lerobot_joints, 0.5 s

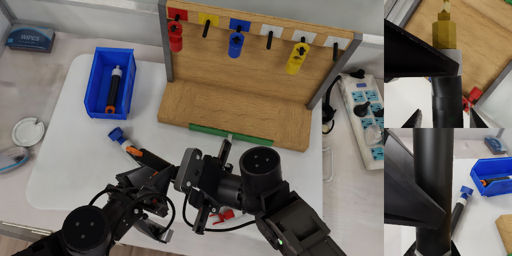R joints 40 89 70 -11 -33 -27, 292 59 194, 19 88 -43, 98 -16 10, 26. L joints -47 55 40 4 -21 138, 290 89 233, 87 -44 -22, 22 75 -62, 43. Camera 120 1 817, 40 8 -91, 19 -98 0
{"right_j1.pos": 39.6, "right_j2.pos": 89.1, "right_j3.pos": 70.3, "right_j4.pos": -11.1, "right_j5.pos": -33.0, "right_j6.pos": -26.7, "right_grip.pos": 30, "left_j1.pos": -47.0, "left_j2.pos": 54.5, "left_j3.pos": 40.5, "left_j4.pos": 4.1, "left_j5.pos": -21.0, "left_j6.pos": 138.2, "left_grip.pos": 49}

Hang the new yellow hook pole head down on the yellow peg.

{"right_j1.pos": 39.6, "right_j2.pos": 89.1, "right_j3.pos": 70.3, "right_j4.pos": -11.1, "right_j5.pos": -33.0, "right_j6.pos": -26.8, "right_grip.pos": 0, "left_j1.pos": -45.8, "left_j2.pos": 54.1, "left_j3.pos": 40.7, "left_j4.pos": 3.9, "left_j5.pos": -20.0, "left_j6.pos": 138.1, "left_grip.pos": 0}
